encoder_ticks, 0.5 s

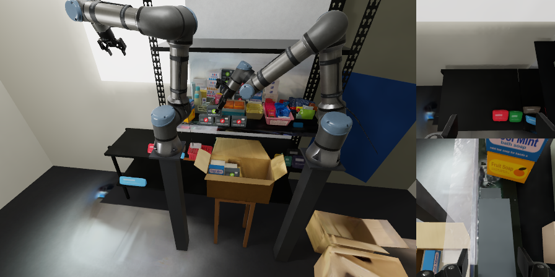R joints -21 -109 -116 -18 99 -17, 306 155 111, 1 49 -87, 100 -3 0, 60. L joints -16 -83 -91 -89 62 73, 382 770 412, 48 -3 -88, -3 -100 2, 87. Camera -798 95 629, 83 9 -56, 10 -99 0
1812,811,730,1847,3180,1852,60,1861,1107,1013,1032,2755,2874,87

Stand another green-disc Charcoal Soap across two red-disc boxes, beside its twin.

1860,916,522,1974,3160,1892,60,1861,1107,1013,1032,2755,2874,87
